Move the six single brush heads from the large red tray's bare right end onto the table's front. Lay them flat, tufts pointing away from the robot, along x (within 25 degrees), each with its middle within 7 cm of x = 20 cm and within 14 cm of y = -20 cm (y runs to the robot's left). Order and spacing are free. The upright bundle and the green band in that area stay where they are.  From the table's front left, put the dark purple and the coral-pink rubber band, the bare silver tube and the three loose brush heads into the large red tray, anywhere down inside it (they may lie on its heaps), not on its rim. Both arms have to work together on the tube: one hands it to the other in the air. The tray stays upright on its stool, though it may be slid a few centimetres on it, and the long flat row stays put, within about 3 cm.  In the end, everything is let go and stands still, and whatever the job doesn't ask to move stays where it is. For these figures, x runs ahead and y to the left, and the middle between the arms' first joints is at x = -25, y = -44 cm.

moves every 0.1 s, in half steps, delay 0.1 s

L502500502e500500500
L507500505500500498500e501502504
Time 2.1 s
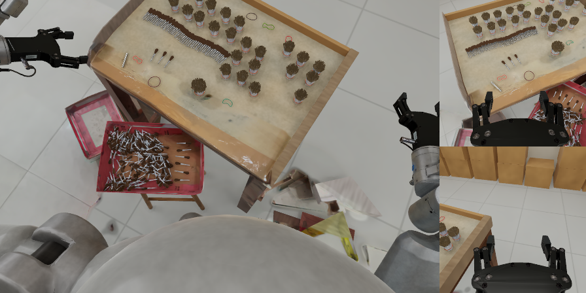C571 R611649326527526593596499472070e570676204 L421649361568557546555503416070e380634255

L517502511501500496500e504504507
L524502517500498492500e505506511
L533502519500498490500e505508515
L540504524500498490500e508510519
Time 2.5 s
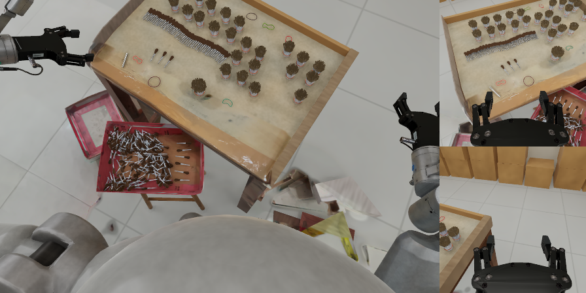C571 R611649326527526593596499472070e570676204 L425650363570554547555501417070e381635257

L549504528497498488500e509510525
L555502529497498486500e510510528
L558502532497498486500e513510530
L565504533497498486500e513510532
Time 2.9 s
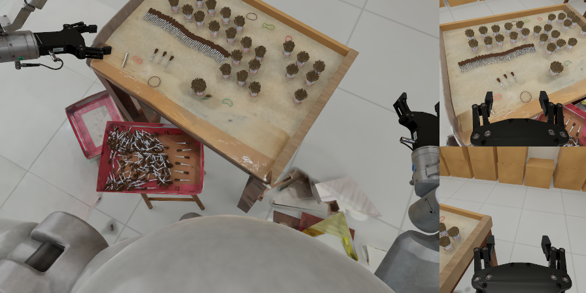C571 R611649326527526593596499472070e570676204 L435651369573549547557494418070e383637261

L569504534495496487500e514508536
L573504533494496489500e516506537
L574504531494498491500e517504539
L576504530492498492500e517502541
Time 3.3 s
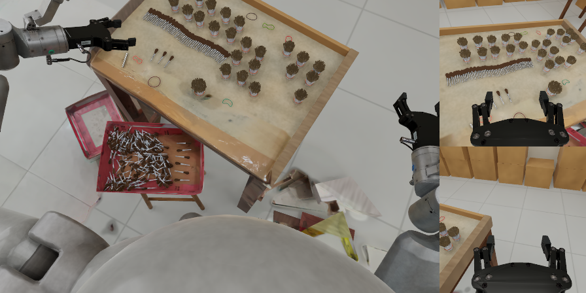C571 R611649326527526593596499472070e570676204 L449653376576544547558485420070e386638268

L576508528490496492500e517498541
L573510525491496496500e517494541
L570514521489496498500e517492541
L566514520488496501500e517488541
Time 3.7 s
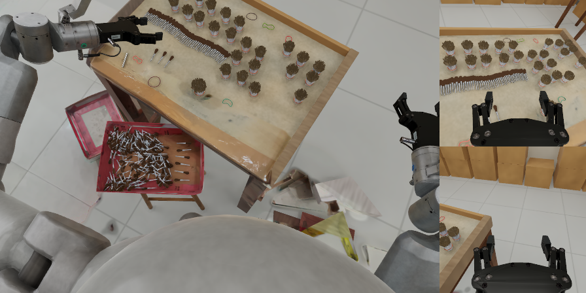C571 R611649326527526593596499472070e570676204 L464657381577545546560477423070e389638276

L559518518489496505500e517484541
L552520515489494506500e515480540
L543524511488494511500e514478536
L534526507487494513500e514476536
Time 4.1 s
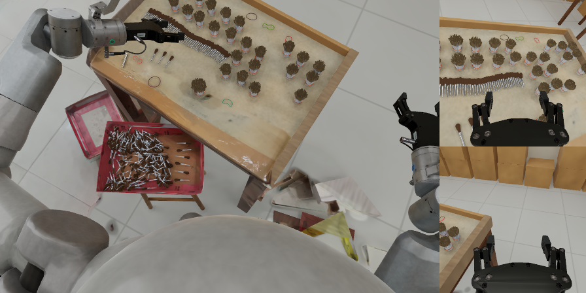C571 R611649326527526593596499472070e570676204 L476664384572553544565471429070e392634284

L524526509489492515500e513472532
L514530507489492517500e510470528
L503530503490492519500e510470526
L493530504490490521500e507470523
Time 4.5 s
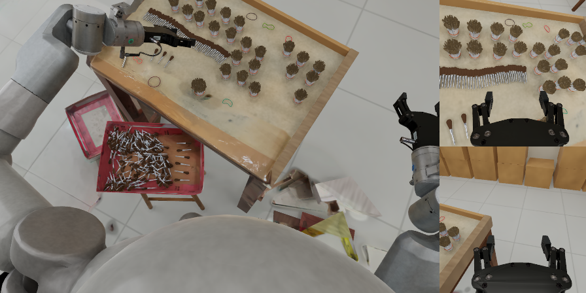C571 R611649326527526593596499472070e570676204 L480671384563565543572473436070e395629290

L484530503491490523500e507468521
L476528501491490523500e506468519
L466522503493490522500e503470514
L460522503493490522500e503470512
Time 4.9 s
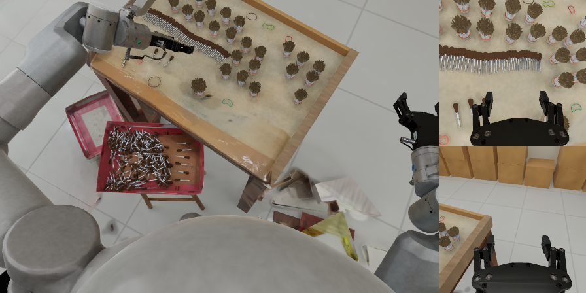C571 R611649326527526593596499472070e570676204 L476678384550576541579479443070e396624293

L457520501493490522500e502472510
L455518500494490520500e499474506
L455514500496490519500e499476504
L452512498496492517500e498478502
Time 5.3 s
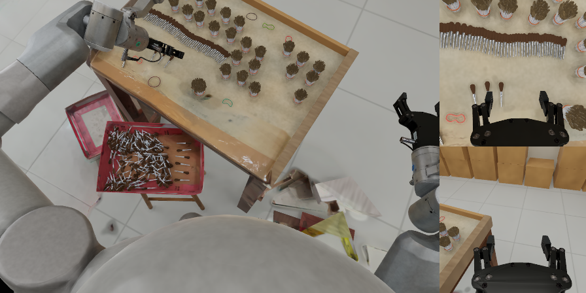C571 R611649326527526593596499472070e570676204 L466684383532586540586490451070e396618295

L458508497495494515500e498480502
L459508499497492513500e498482502
L465506499496492511500e498486502
L471502500498494511500e500488500
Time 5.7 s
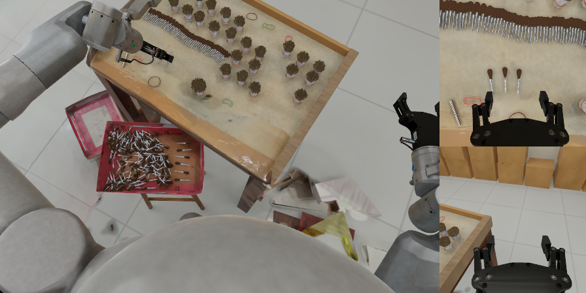C571 R611649326527526593596499472070e570676204 L459686382523589538589496454070e396615295

L480500500499496506500e500492500
L489500498e500496500
L496500499e500498500
hold
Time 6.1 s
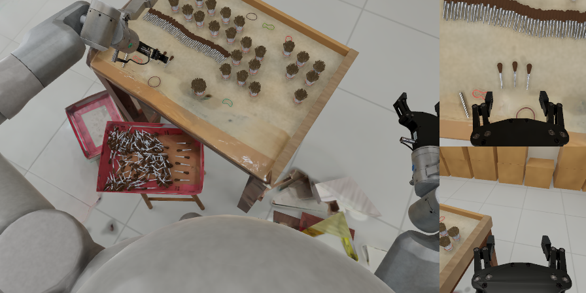C571 R611649326527526593596499472070e570676204 L455686382519591538590500457070e396614295

hold
hold
hold
L503502503500500502460
L503506505498500502460
